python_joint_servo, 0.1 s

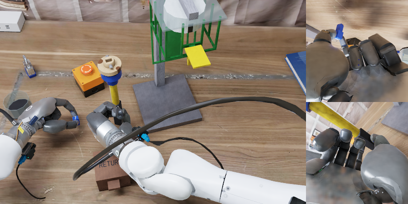R joints -16 -21 -80 -96 -134 17 31, 563 145 99, 96 -17 -21, -18 -98 -4, 19, tips -45 -145 237, -46 -176 237, -11 -127 172, 11 -127 167, 23 -134 139. L joints 58 48 18 -89 10 -4 2, 562 268 51, 22 -53 -82, 92 39 0, 11, tips -66 154 217, -67 174 219, -32 148 128, -13 150 125, 2 166 111. Camera -5 -6 892, 60 6 -80, 7 -100 -2
right.servo_j([-0.276, -0.358, -1.396, -1.679, -2.340, 0.293, 0.535])
right.gripper.move(0.019)
right.move_thumb(-0.045, -0.145, 0.237)
right.move_index(-0.046, -0.176, 0.237)
right.move_middle(-0.011, -0.127, 0.172)
right.move_ring(0.011, -0.127, 0.167)
right.move_little(0.023, -0.134, 0.139)
left.servo_j([1.019, 0.843, 0.318, -1.555, 0.177, -0.075, 0.038])
left.gripper.move(0.011)
left.move_thumb(-0.066, 0.154, 0.217)
left.move_index(-0.067, 0.174, 0.219)
left.move_middle(-0.032, 0.148, 0.128)
left.move_ring(-0.013, 0.150, 0.125)
left.move_little(0.002, 0.166, 0.111)

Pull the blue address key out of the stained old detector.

right.gripper.move(0.000)
right.move_index(-0.045, -0.176, 0.237)
left.servo_j([1.008, 0.831, 0.332, -1.523, 0.188, -0.095, 0.050])
left.gripper.move(0.000)
